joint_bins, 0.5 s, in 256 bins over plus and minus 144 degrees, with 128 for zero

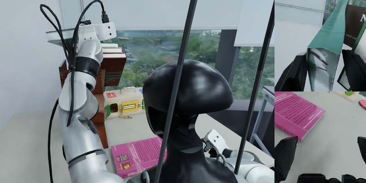R joints 23 -34 -31 -42 23 25 36, 242 -216 107, 88 36 -32, 45 -84 28, 81. L joints -133 38 -61 59 12 24 -40, 465 142 514, 100 3 3, 3 -13 -99, 42. Camera -176 130 541, 89 -24 -38, -26 -97 0

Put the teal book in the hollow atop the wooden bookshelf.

128 128 128 128 128 128 128 255 126 126 129 134 128 126 128 161
